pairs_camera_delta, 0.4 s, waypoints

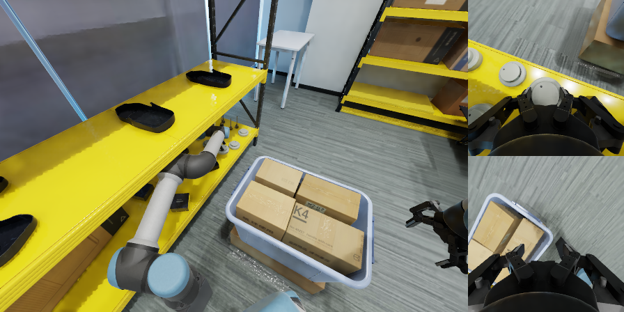R 485 222 454, -1 69 72, 11 72 -69, 85. L -84 -77 1386, 46 67 59, -12 70 -70, 63. Camera 487, 1 -70 -71

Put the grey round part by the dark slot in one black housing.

L: position x=-1 y=-2 z=-1 rotation rx=+0.2 ry=-0.1 rz=+0.0 grip=-39
